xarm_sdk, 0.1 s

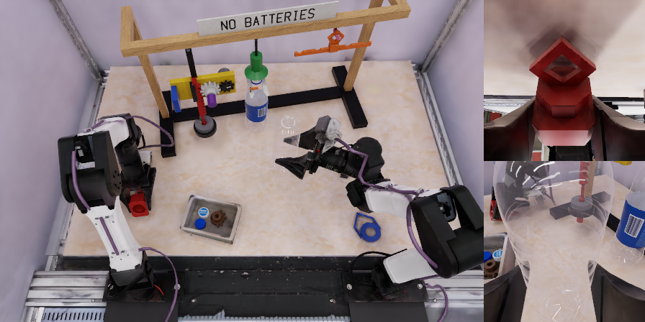R 299 -60 198, 36 93 6, 93 -36 -1, 59. L 221 344 31, -40 -4 -91, 11 -99 0, 48. Camera -157 16 960, 49 4 -87, 1 -100 -4
right.set_servo_cartesian([298.7, -60.2, 197.5, -7.5, -86.3, -103.7])
right.set_gripper_position(572)
left.set_servo_cartesian([221.0, 344.3, 30.9, -179.8, 23.9, 6.3])
left.set_gripper_position(467)

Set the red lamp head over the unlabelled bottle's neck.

right.set_servo_cartesian([303.0, -34.3, 191.9, -6.7, -86.3, -107.3])
right.set_gripper_position(176)
left.set_servo_cartesian([224.6, 338.9, 79.9, -181.3, 19.9, 5.2])
left.set_gripper_position(33)
